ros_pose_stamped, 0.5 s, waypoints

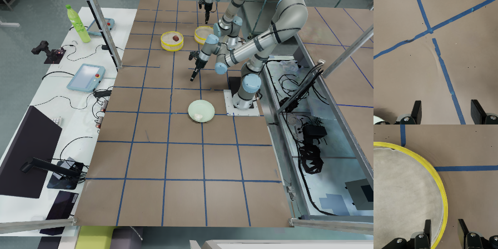R 241 -559 112, 0 0 -100, 1 -100 0, 36. L 387 229 115, 36 18 -92, -31 -90 -29, 63. Camera 458 1132 1012, -3 -48 -88, -100 -1 4
right_pose: {position: {x: 0.2405, y: -0.5594, z: 0.1125}, orientation: {x: 1.000, y: 0.003, z: 0.001, w: 0.001}}
right_gripper: {position: 0.0362}
left_pose: {position: {x: 0.3866, y: 0.2289, z: 0.1153}, orientation: {x: -0.962, y: 0.181, z: -0.163, w: 0.123}}
left_gripper: {position: 0.0626}

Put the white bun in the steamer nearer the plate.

right_pose: {position: {x: 0.2404, y: -0.5593, z: 0.1122}, orientation: {x: 1.000, y: 0.003, z: 0.000, w: 0.001}}
right_gripper: {position: 0.0363}
left_pose: {position: {x: 0.3219, y: 0.4643, z: 0.1065}, orientation: {x: -0.961, y: 0.109, z: -0.179, w: 0.181}}
left_gripper: {position: 0.0627}
